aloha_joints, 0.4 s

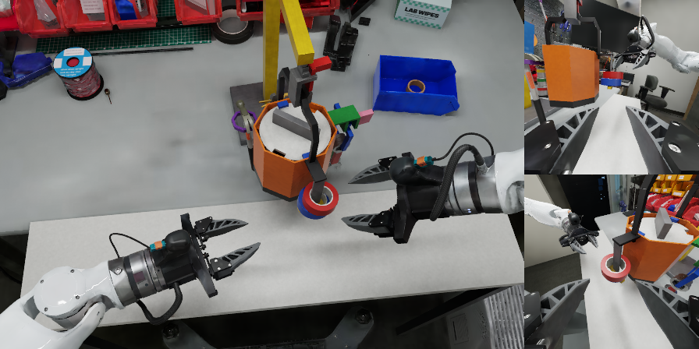R joints 21 -6 -2 -115 73 46 56, 364 -113 229, 20 77 -60, 93 -34 -12, 65. L joints -10 3 33 -125 -80 -12 -39, 340 50 163, 32 -95 -5, -94 -32 12, 39. Camera 94 51 899, 44 -4 -90, -8 -100 0
[-0.179, 0.059, 0.584, -2.189, -1.394, -0.214, -0.675, 0.51, 0.363, -0.100, -0.028, -2.014, 1.271, 0.806, 0.973, 0.85]

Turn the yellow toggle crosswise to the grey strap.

[-0.179, 0.059, 0.583, -2.187, -1.394, -0.214, -0.677, 0.52, 0.387, -0.075, -0.012, -1.990, 1.233, 0.822, 1.045, 0.85]
